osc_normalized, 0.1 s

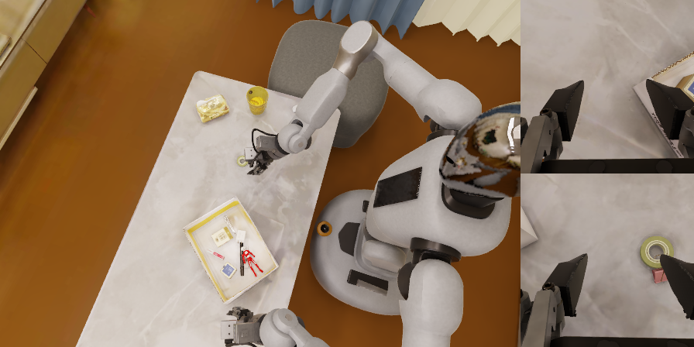R 527 -92 107, 49 16 -86, 35 -94 2, 65. L 410 462 223, 47 18 -87, 34 -94 -1, 58. Camera 361 324 1360, 8 -30 -95, -96 -29 1

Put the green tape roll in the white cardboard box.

[0.004, -0.026, -0.021, 0.002, 0.008, -0.006, -0.32, 0.000, 0.000, 0.000, 0.000, 0.000, 0.000, -0.18]
